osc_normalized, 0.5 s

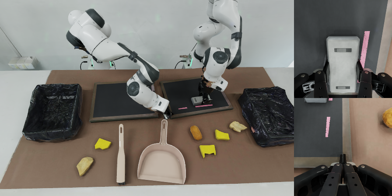R 568 100 31, -9 61 -79, 99 15 0, 0. L 468 302 30, -1 1 -100, 99 15 -1, 49. Camera 1092 -55 889, -60 1 -80, 2 100 0

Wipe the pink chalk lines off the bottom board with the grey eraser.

[0.000, 0.000, 0.000, 0.000, 0.000, 0.000, 1.00, -0.047, 0.367, 0.005, -0.036, -0.017, 0.005, 0.80]
